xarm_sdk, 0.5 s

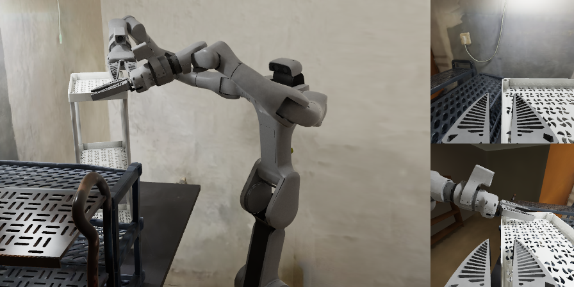R 339 -114 579, 36 85 -38, 92 -39 0, 48. L 482 -16 579, 88 -36 -31, -38 -92 0, 48. Base. Camera 1066 1421 969, -55 -76 -34, -81 58 0
right.set_servo_cartesian([339.4, -114.1, 578.6, -179.6, -67.9, 66.7])
right.set_gripper_position(337)
left.set_servo_cartesian([481.6, -15.9, 578.5, -179.8, -72.2, -22.7])
left.set_gripper_position(338)
base.move(0.0, 0.0, 0.0)

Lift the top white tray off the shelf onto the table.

right.set_servo_cartesian([339.8, -113.2, 578.8, -179.8, -68.0, 67.0])
right.set_gripper_position(0)
left.set_servo_cartesian([481.1, -16.6, 579.2, -180.0, -72.3, -22.6])
left.set_gripper_position(0)
base.move(-0.1, -0.1, 0.0)
